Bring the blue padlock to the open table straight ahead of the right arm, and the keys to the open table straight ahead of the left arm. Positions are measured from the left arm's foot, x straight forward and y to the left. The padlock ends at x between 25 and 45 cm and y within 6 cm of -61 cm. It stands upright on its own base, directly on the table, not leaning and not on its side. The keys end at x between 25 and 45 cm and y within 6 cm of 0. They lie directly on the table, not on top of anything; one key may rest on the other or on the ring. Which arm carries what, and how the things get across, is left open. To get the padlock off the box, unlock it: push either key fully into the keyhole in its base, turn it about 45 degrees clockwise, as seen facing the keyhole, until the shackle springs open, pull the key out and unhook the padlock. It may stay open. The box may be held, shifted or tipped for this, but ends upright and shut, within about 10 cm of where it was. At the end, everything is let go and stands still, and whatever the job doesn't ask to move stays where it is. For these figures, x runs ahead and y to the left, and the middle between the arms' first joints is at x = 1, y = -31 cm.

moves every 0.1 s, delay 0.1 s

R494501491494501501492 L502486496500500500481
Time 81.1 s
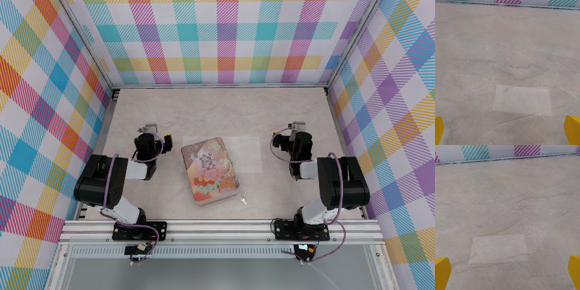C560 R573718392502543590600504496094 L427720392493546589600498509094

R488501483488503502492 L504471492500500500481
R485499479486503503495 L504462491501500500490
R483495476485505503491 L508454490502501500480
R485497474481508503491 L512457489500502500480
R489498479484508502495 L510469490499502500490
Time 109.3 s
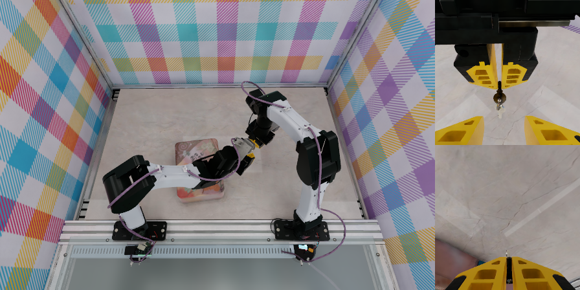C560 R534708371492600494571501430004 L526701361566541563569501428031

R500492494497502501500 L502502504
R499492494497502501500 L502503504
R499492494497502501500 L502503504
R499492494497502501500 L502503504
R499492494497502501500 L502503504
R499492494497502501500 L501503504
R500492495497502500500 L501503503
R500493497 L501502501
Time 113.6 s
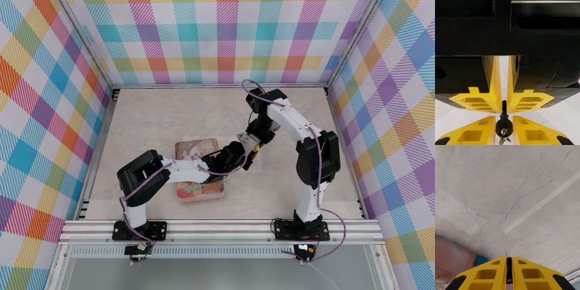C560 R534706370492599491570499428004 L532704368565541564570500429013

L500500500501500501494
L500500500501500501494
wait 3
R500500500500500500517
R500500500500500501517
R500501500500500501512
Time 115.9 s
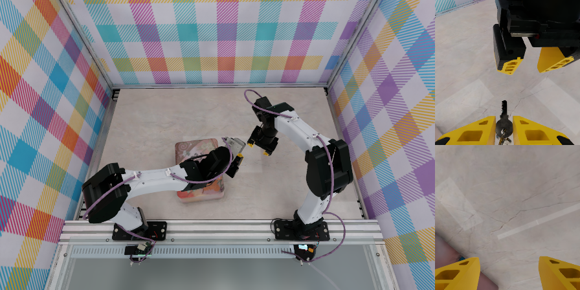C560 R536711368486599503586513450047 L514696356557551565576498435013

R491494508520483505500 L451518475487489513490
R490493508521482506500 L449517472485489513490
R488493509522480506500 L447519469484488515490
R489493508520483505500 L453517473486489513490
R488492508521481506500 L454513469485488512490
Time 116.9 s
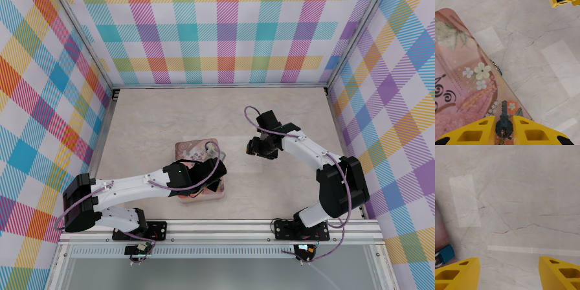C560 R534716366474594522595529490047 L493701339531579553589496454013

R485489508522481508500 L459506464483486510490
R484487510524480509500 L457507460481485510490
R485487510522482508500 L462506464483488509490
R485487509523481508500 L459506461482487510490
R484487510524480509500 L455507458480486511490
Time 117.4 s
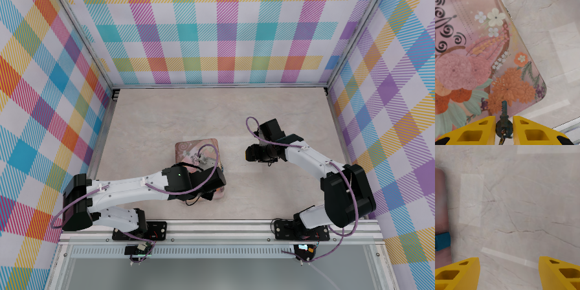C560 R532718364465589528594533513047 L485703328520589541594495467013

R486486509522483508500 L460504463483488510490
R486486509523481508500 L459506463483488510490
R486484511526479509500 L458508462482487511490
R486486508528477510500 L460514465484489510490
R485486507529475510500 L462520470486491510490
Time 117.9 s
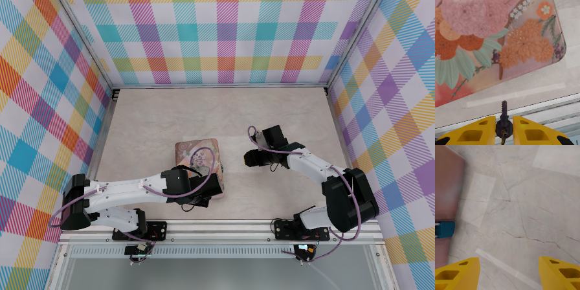C560 R530721362454583532587535536047 L479705318512596526598494479013

R483484508530474511500 L465528479491493510490
R482482509531474511500 L467534484493495510490
R482482508531474512500 L473534487495497508490
R482483506531473511500 L480532490497498506490
R483485505531473511500 L483528492498498505490
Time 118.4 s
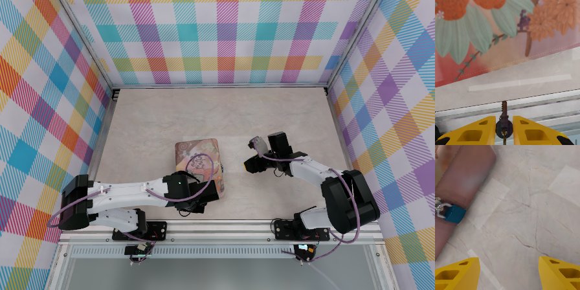C560 R527722361438572533571532563047 L474714313506598519599497485013

R483487503530473510500 L483526492498499505490
R484490501529473510500 L482524493498499506490
R485490500529473510500 L481523492497499507490
R484491500529474511500 L480518492497499508490
R484492498528474512500 L479514492497499508490
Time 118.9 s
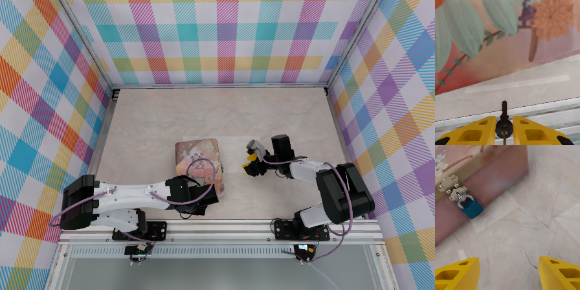C560 R523724360424559528547521586047 L475720313508598519599494485013

R482494498525475513500 L478511492497499508490
R481494498522476514500 L477510492497499508490
R479496498519477516500 L476511492497499509490
R478494500517479517500 L475511492497499509490
R481488504516484515500 L475511492497499509490
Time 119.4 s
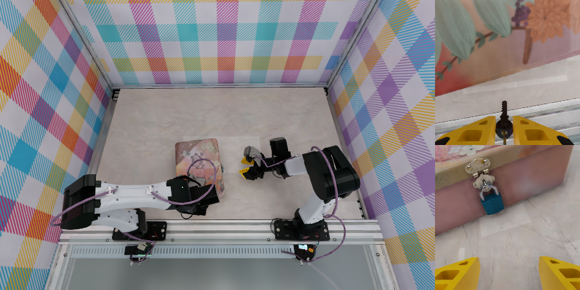C560 R519730357413548513523515596047 L476720314510598519599493485013

R482484506517486514500 L475511492497499509490
R483483506516488513500 L475511492497499509490
R484488505514489512500 L475511492497499509490
R486490502512490510500 L478508493498499508490
R486489501511491509500 L484503494498499506490
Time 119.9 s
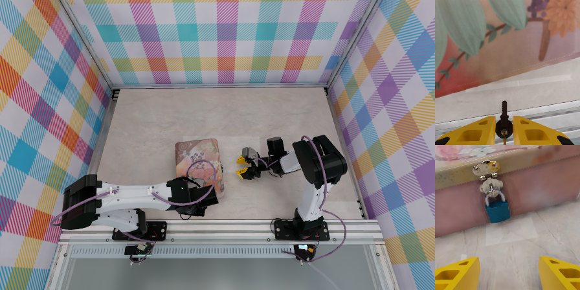C560 R515731358408538506511512599047 L474722313507598518599496485013

R486488501511492508500 L488500496499499505490
R485489501511493508500 L490499496499499504490
R486490501510494507500 L491499496499500503490
R489490501509495506500 L492499497499500503490
R491488502508496506500 L492499497500500503490
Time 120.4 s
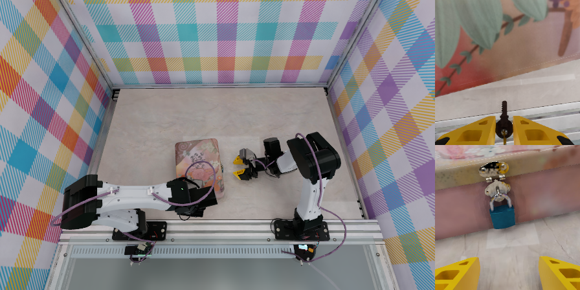C560 R511732357406535502505508600047 L472723312505598518599498486013

R493487503508496506500 L492499497500500503490
R493488502507496505500 L492499497500500503490
R494489501507496505500 L492499498500500503490
R494489500506497505500 L492499498500500503490
R494490500506497505500 L492499498
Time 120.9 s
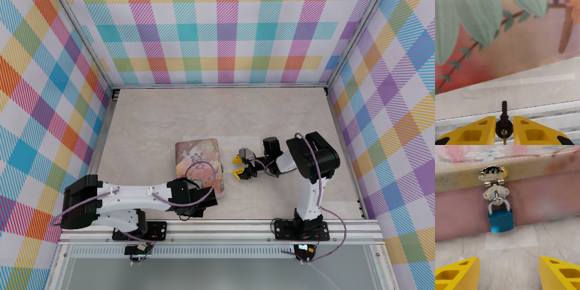C560 R511732358406534502505507600047 L472723312504598517599498486013

R495490500506497505500 L493499498
R495491499506497504500 L493499499
R495491499505496504500 L493499499
R495491499505496504500 L493499499
R495491499505497504500 L493499499
R495491498505497504500 L493499499
R495492498505497504500 L493499499
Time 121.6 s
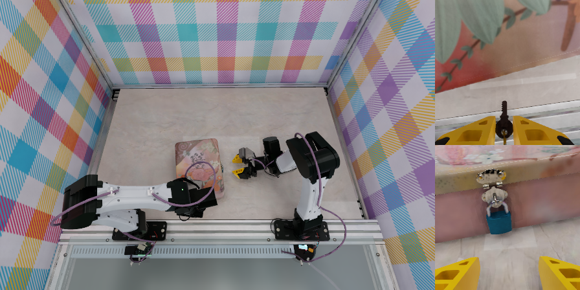C560 R511731358406533503505506600047 L472723312504598517599499486013

R495492498505497504500 L494499499
R495492498505497504500 L496499500
R495492498505497504500 L498499500
R495492498505497504500
R496492498505497504500
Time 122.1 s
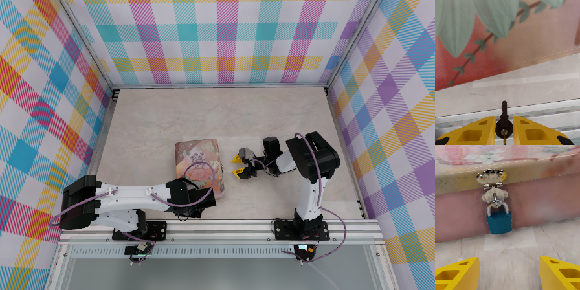C560 R511731358406533503505506600047 L470723311502599517599500486013

R496493498504497504500
R498494498503498503500
R499496499503498502500
R499496499502498502500
R499497499502499502500
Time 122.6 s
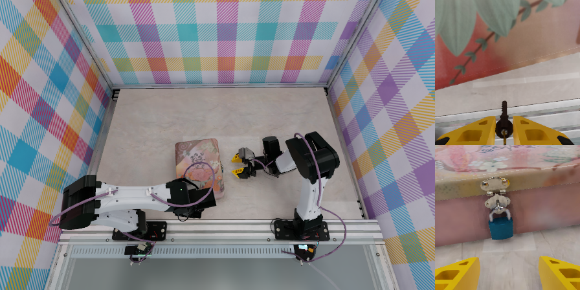C560 R510730358405531502503504600047 L470723311502599517599500486013

R499497499502499502500
R494498499502496501500
R489500498502494501500
R484501498502492501500
R483503497502491501500
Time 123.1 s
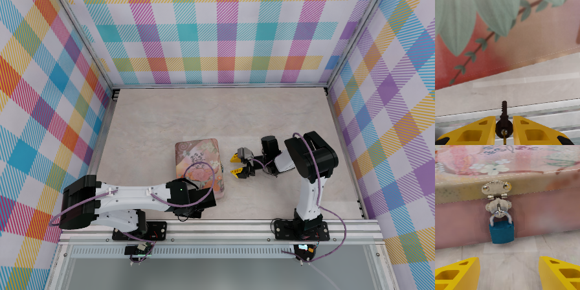C560 R508730358405531499500503600047 L470723311502599517599500486013

R485504496501491501495
R486504496501492501495
R491502496501494501500
R492502496501496500500
R492501496501497500500
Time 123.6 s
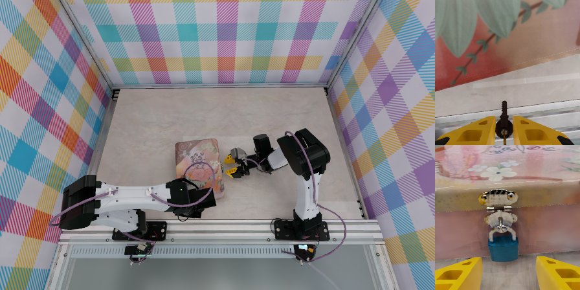C560 R502731358405530492492503600043 L470723311502598517599500486013

R491502497501497500500
R491502499
R491502501
R492501502
R494500504
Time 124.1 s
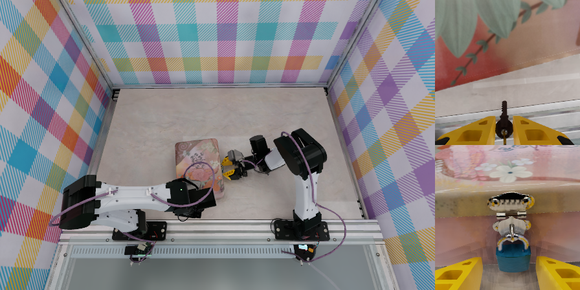C560 R500733355406530488488504599043 L470723311502598517599500486013

R495498506503501501500
R497498508504501501500
R497497507504501501500
R497498507504501501500
R498498506504501501500
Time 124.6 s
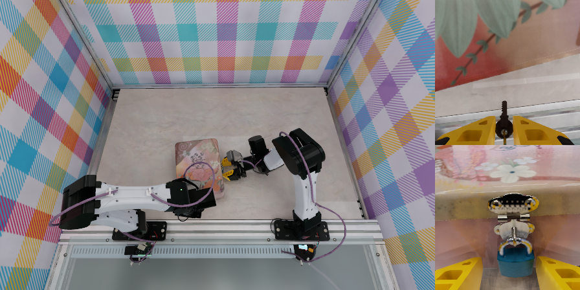C560 R499733355406530487488505599043 L470723311502598517599500486013

R498498506503501501500
R498498506503501501500
R498498506503501501500
R498498506504501501500
R498497506504501501500
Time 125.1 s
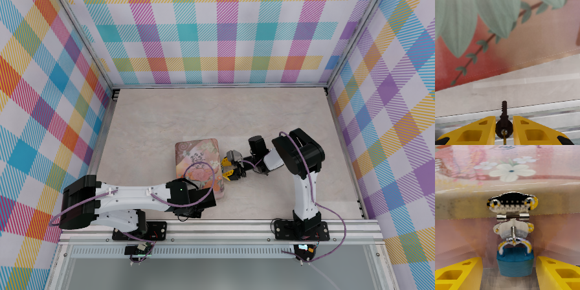C560 R499733355405530487488505599043 L470723311502598517599500486013

R498497506504501501500
R498497506503501501500
R498497506503501501500
R498498505503501501500
R498498505504501501500
R498498505504501501500
R498498505503501500500
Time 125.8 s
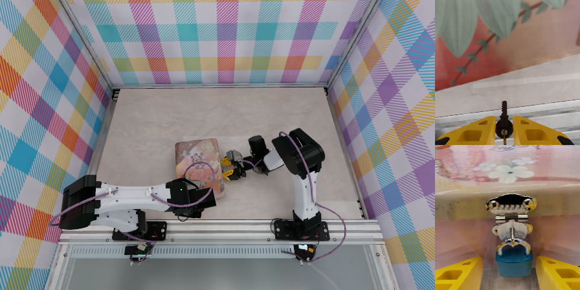C560 R499733356405530487488505599043 L470723311502598517599500486013

R498498505503501500500
R498498505503501500500
R498498505503501500500
R498498505503501500500
R498498505503501500500
R499498504
R499499504
R499499502
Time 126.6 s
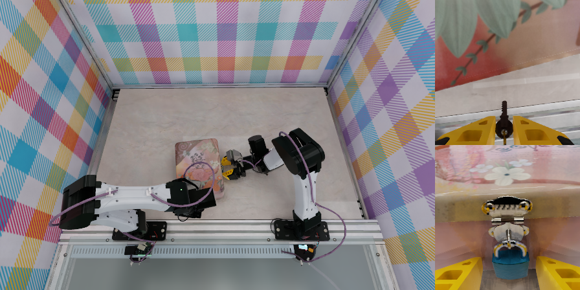C560 R498733356405530488489504599043 L470723311502598517599500486013

R499499502
R499497503502500501494
R499496503502500501494
R499496503502500501482
R500497502502500501482
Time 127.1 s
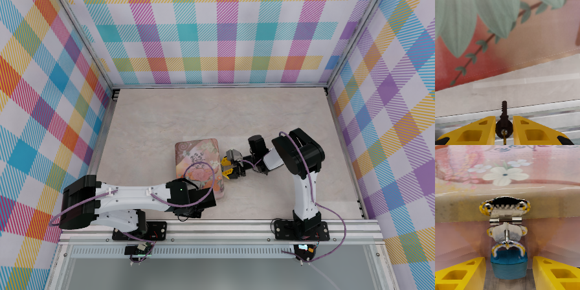C560 R498733356405530488489503599034 L470723311502598517599500486013

R500497502502500501482
R500497502502500500484
R500497502502500500491
R500497502501500501491
R500497501501500501491
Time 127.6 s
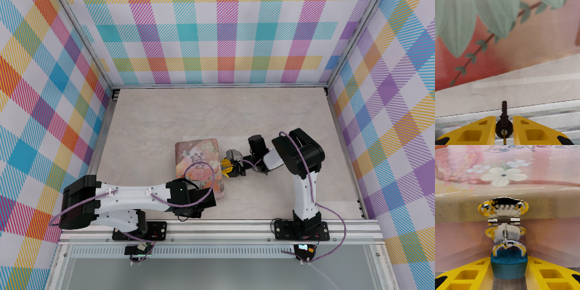C560 R498733357405530488489503599024 L470723311502598517599500486013

R500497501
R500497501
R500497501
R500497501
R500497501
R500497501
R500497501
R500497501
R500497501
R500497501
R500497501
R500497501
R500497501
R500497501
R500498501
R500498501
R500498501
hold
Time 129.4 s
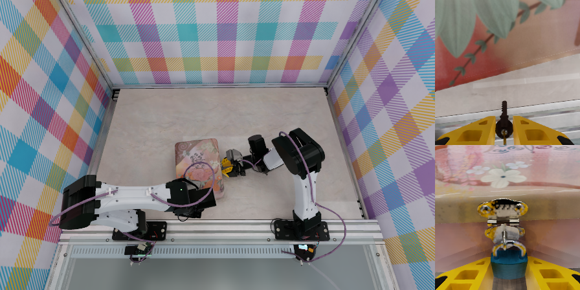C560 R498733357405530489489502599024 L470723311502598517599500486013

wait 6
R501498500501500496490 L500500501
R502498500502500491490 L499500502
R504498500502500487490 L499500502
R505499499502500484490 L499500503
R507501496501500479490 L498501504
R508501495502499475490 L497501505
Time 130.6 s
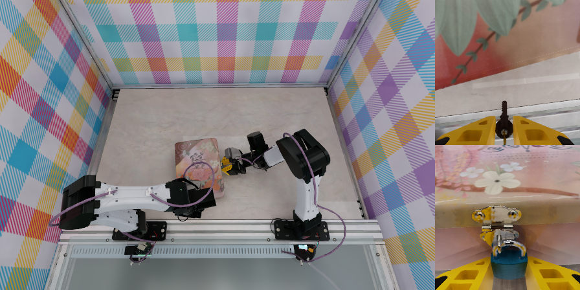C560 R499732358409539490490501600024 L470723311502598517599500486013

R510498494503499472490 L497501506
R511498493503498470490 L497501507
R514499492501499469490 L496502507
R515500491501499468490 L496502507
R517499490501499467490 L496502507
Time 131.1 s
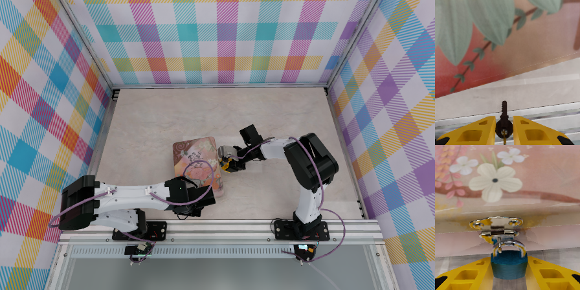C560 R500730360425566493490499600024 L470722313502598518599500486013

R517497490501499467490 L496502507
R517494491501499467490 L496503507499500501490
R518492491502499467490 L496503506
R520493491501500467490 L496503506
R521495490501501466490 L496503506
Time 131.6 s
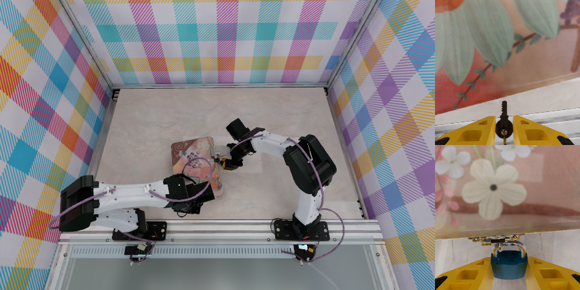C560 R500727360452587497489498599024 L469722315502598518599500487013

R522500490498508473490 L488503515499505500490
R524507489495515480490 L481503523499509500490
R525513488493521486490 L476503528499513500490
R521511488493523489490 L474507526498518501490
R518509487494524491490 L476509524497521502490
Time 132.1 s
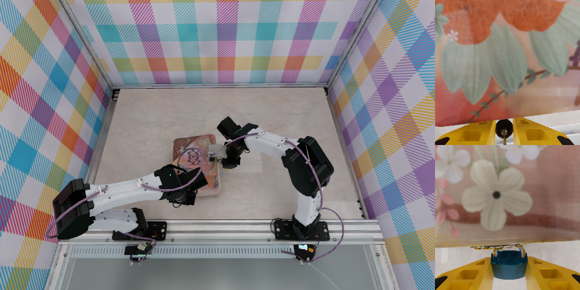C560 R503725360469595502499497600024 L463721324503598519599500484013

R514505488496524493490 L479510524497522501490
R511501490498524495490 L482509525498523500490
R509497493500524497490 L485509527498524499490
R506494496501525498490 L488509528498524499490
R505494498502525498490 L491509530498524499490
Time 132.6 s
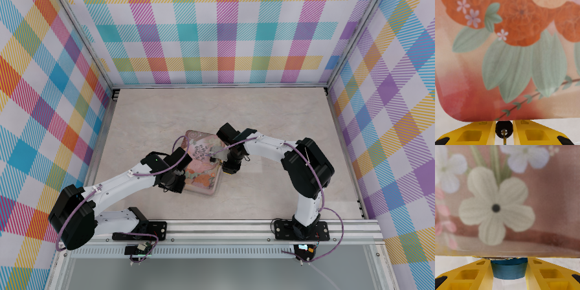C560 R505728356476597503526503596024 L454721335504598517594502466013

R505495498502525498490 L496507533498524498490
R505496498502525498490 L500503538500523496490
R505495498502525498490 L504500543501522495490
R504494498503525499490 L505500544502522495490
R504494499503526499490 L507501543501522495490
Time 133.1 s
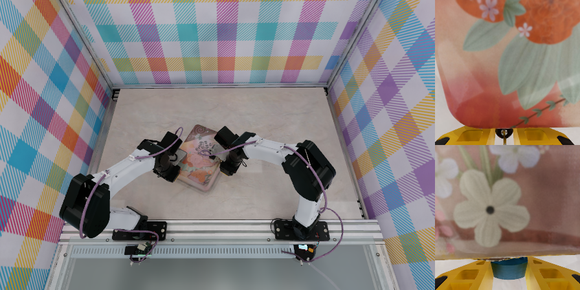C560 R505728355479597509552503585024 L448723347503599512585504447013

R504494499503526499490 L508502543501522494490
R504494500503526498490 L509503542501521494490
R504494500504525498490 L510503542501520494490
R504494500504525498490 L513503541501520494490
R504494500504525498490 L514504541500519494490
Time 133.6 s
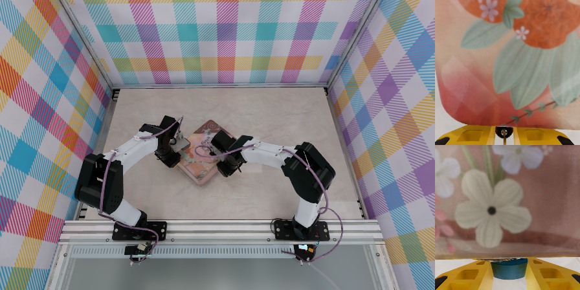C560 R504728354483598514574503567024 L449722363506599511571503430013

R504494501504525498490 L516505539499519494490
R504494501503525498490 L517506536498519495490
R504494502503526497490 L518507533497518495490
R505494502503526497490 L519508530496518495490
R505494503503526496490 L520509527495518496490
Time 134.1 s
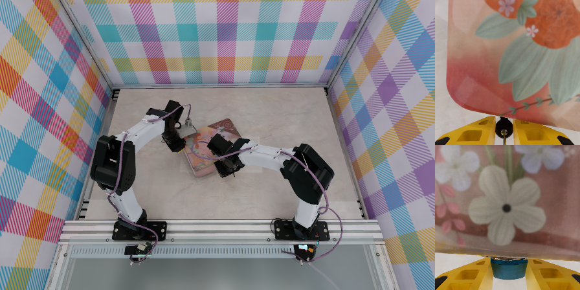C560 R503728353486597518590504544024 L454721380510599513555506417013

R507496502503526495490 L522510524494518496490
R509498502502524494490 L523511520494517496490
R511501502502522493490 L521512515493515497490
R512503502501519492490 L520513509493513497490
R513504502501514491490 L517514500492510497490
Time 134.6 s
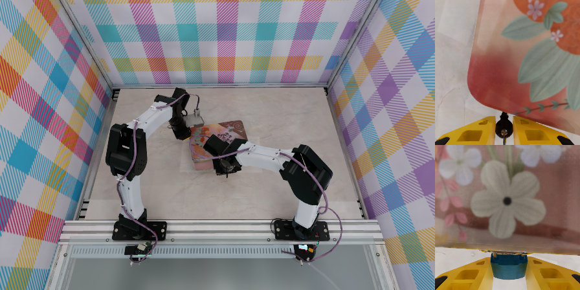C560 R501726353489597522598507519024 L460720393512598513540507409013

R513503502502511491490 L516515497492509497490
R513503502502510492490 L516515496492508497490
R513502502502509492490 L517515498492508496490
R512502502502508491490 L517515498493507496490
R512502502502508491490 L515515497493507496490
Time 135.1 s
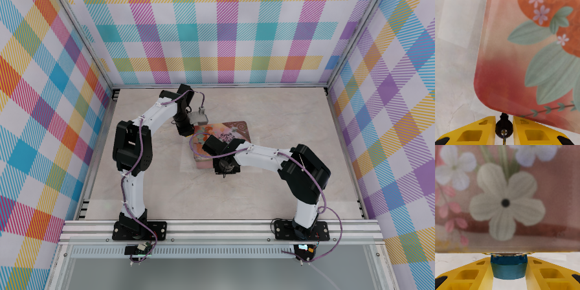C560 R502726353492597522600507506024 L464720397512599511533507406013

R512503501502507491490 L515515497493507497490
R513503501502507491490 L515515497493507497490
R513503502502506491490 L514516496493506497490
R513503502502505491490 L512516494492505497490
R512502502502503491490 L509517492492504497490
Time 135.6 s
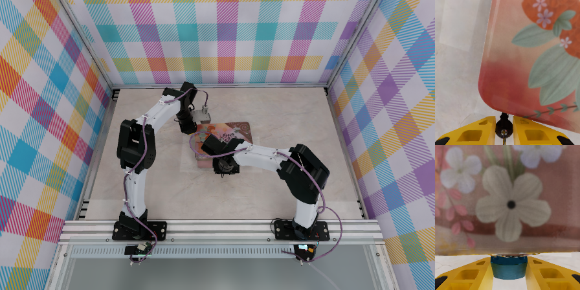C560 R502726353493597522600507500024 L467719399513599511528507404013

R512502502503502491490 L508517491492503496490
R512502502503502491490 L508517491493503496490
R512502502503501491490 L508517491493503496490
R512502502502501491490 L508517491493503496490
R512502502502501491490 L508517491493502496490
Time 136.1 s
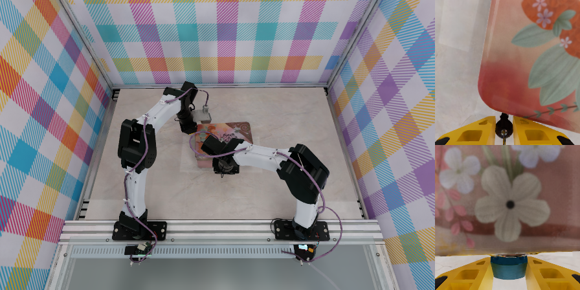C560 R502726353493597522600507498024 L467719399513599510527507404013

R513503502502501491490 L508517491493502496490
R512503502502501491490 L508517491493502496490
R512502502502501491490 L508517491493502496490
R512502502502501491490 L508517491493502496490
R512502502502501491490 L507516491493502497490
R512502502503501491490 L505514492494502498490
R511502503503501491490 L503509494496502499490
R509502503503501493490 L502504495
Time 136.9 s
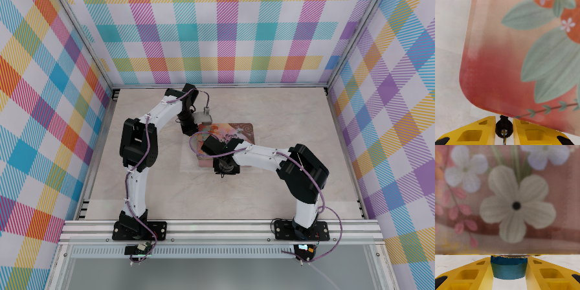C560 R503726353495597522600505498024 L468723398515599506527502404013

R508501503502501493490 L501503496
R508501503502501494490 L501503496
R508501503502501494490 L501503496
R508501503503501494490 L501503496
R508501503503501494490 L501503496
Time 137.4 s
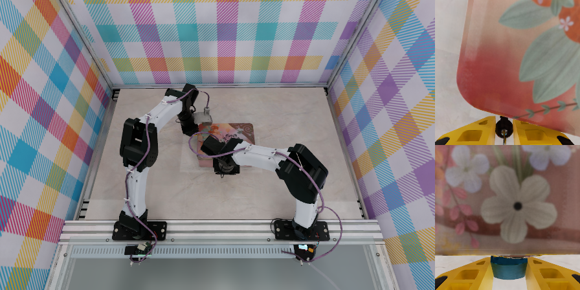C560 R503726353496598522600504498024 L469723398516599506526501403013

R508501503503501494490 L501503496
R508501503503501494490 L500503496
R508501503502501494490 L500502497
R507501502502501495490 L500501498
R505500502501500496490 L499501498
R505500502501500497490
R504500501
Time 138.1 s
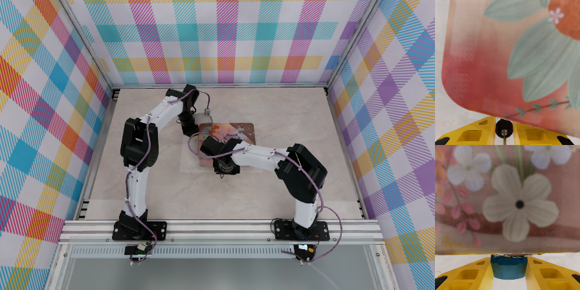C560 R503726354499597523600502498024 L469724397516599504525500403013

R504500501
R504500501
R504500501 L487496499
R504500501 L476492499
R503496503498504499490 L469489497501498499490
R502492504494508501490 L466484495503497498490
R501489506491512503490 L473477491509494493490
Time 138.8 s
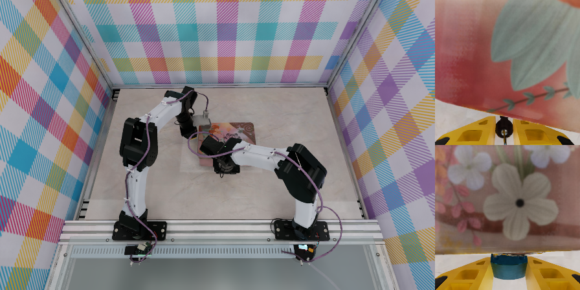C560 R503725354500597524600501497024 L466726394516599499524496403013

R501489504488514505490 L487469490516492489490
R503490502486515505490 L502466489522490484490
R503492499484515505490 L511467492525487481490
R502492497483515505490 L516470493526484479490
R502492496483515505490 L520472495527483478490
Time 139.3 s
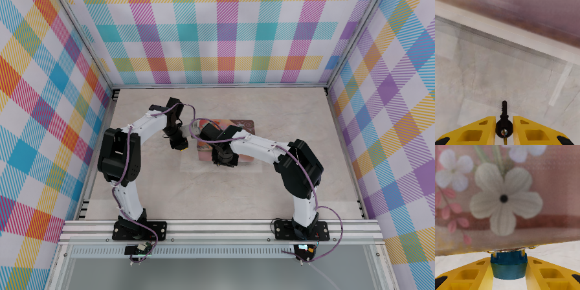C560 R502719359497599516598506481024 L459724380526596507532498405013

R502491496483515506490 L523471496528483477490
R502491496483515506490 L523468497529483476490
R502490496483515506490 L523466498529482475490
R501490496482515506490 L523464499529482474490
R501490495482515506490 L522462499529481474490
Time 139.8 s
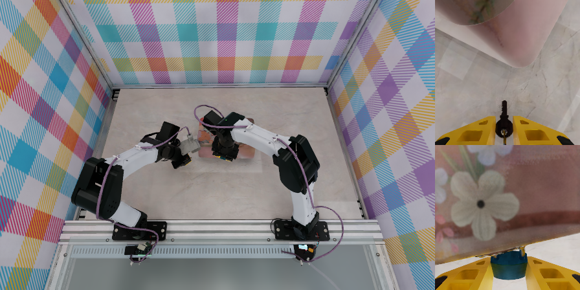C560 R501714362492600504593509464024 L465724365541586530547508412013

R501490494482515506490 L521461500529480474490
R501495492485511504490 L518459501530479474490
R502498489487507503490 L516458501530477474490
R502502488490504502490 L515456501530476473490
R502502488491503501490 L514453501529475471490
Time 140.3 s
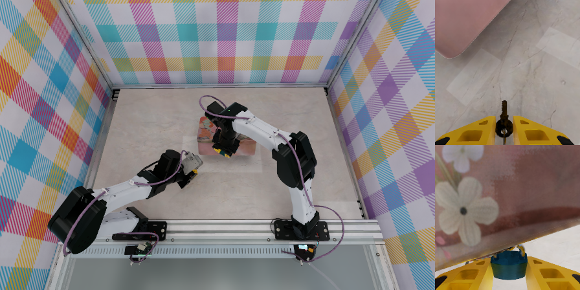C560 R501711364487599496587509452024 L472724351553568550559513420013

R502502489492503501490 L512450501529474469490
R502502489492502501490 L510448500529472467490
R502501489492502502490 L510446502528472466490
R501501490492501502490 L509446505526472466490
R501501490492501502490 L510447515521474467490
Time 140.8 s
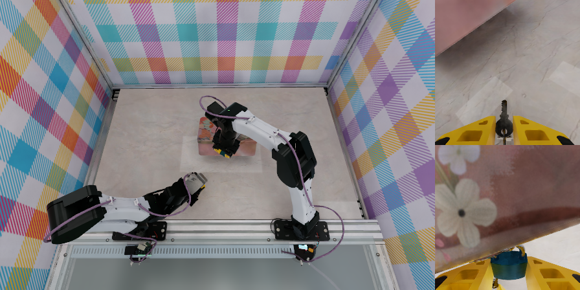C560 R501711364487599496587509451024 L480723339556546568569519430013

R501501490492501502490 L512447520518476468490
R501501490493501502490 L516448526514480470490
R501501490493502502490 L522451527511484473490
R501501491494501502490 L521451524509488474490
R501501492494501501490 L518457522508490478490
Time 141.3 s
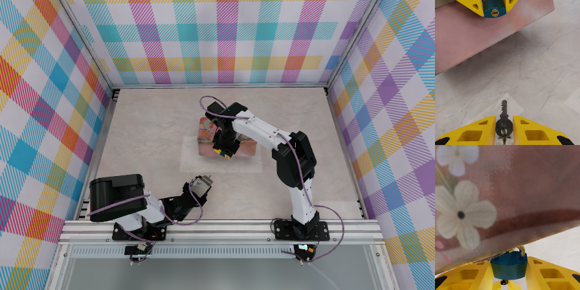C560 R501711363487599494586508450024 L486721342551531580579519442013

R501501492494501501490 L512464520506490481490
R501501492494501501490 L512467520505490483490
R501501493495501501490 L509467518505491484490
R501500493495501502490 L506468519505491484490
R501500494495501502490 L504471519505491486490
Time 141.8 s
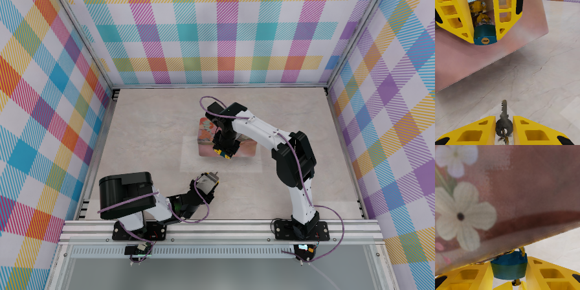C560 R501711363487599493586508450024 L492718343553527580580516442013

R501500494495501502490 L505472520505491486490
R501500494495501501490 L506469521505492485490
R501500494496501501490 L506468522505492485490
R501500494496501501490 L504468519505493485490
R501501494496501501490 L504470515505494486490
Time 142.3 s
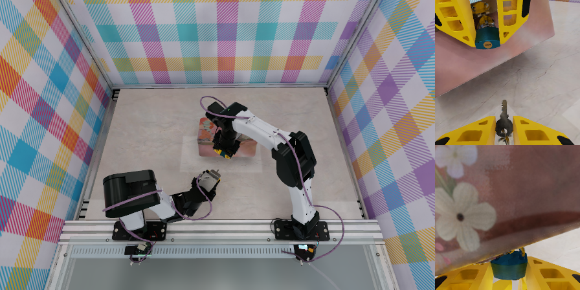C560 R501711363487599493586508450024 L494718346550527582582515445013

R501501494496501501490 L503472513505494487490
R501501494496501501490 L503472513505494487490
R501501494496501501490 L503471513505494487490
R501501494496501501490 L503470513505494486490
R501501494496501501490 L503471512505494486490
